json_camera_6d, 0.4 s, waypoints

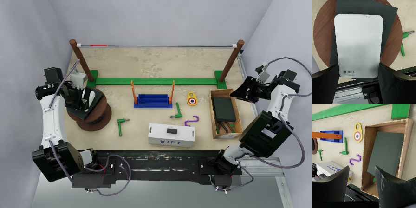R 382 -43 903, -52 -22 83, 79 24 56, 50. L -350 4 885, 12 2 99, 96 24 -12, 69. Camera 957, 1 -48 -88
{"right": {"position": [0.382, -0.043, 0.903], "rotation": [0.318, -0.947, -0.050, 0.793, 0.236, 0.561], "gripper": 0.050}, "left": {"position": [-0.350, 0.004, 0.885], "rotation": [0.241, -0.971, -0.013, 0.963, 0.240, -0.124], "gripper": 0.069}}

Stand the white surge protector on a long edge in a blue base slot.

{"right": {"position": [0.348, -0.031, 0.889], "rotation": [0.050, -0.969, -0.242, 0.849, -0.086, 0.522], "gripper": 0.050}, "left": {"position": [-0.305, -0.015, 0.845], "rotation": [0.301, -0.954, -0.001, 0.927, 0.292, -0.234], "gripper": 0.028}}
